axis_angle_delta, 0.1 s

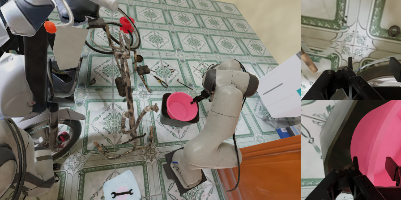R 376 -738 254, -5 50 -87, -5 87 50, 48. L 242 356 230, -1 -13 -99, 10 99 -13, 62. Camera 65 -4 1218, 40 -33 -86, -36 -91 19

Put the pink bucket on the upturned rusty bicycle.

right position: 0.2 0.0 -0.5; rotation: -0.63 -0.75 0.21 1.3
left position: -0.5 6.1 -7.4; rotation: 1.00 -0.03 0.08 6.9
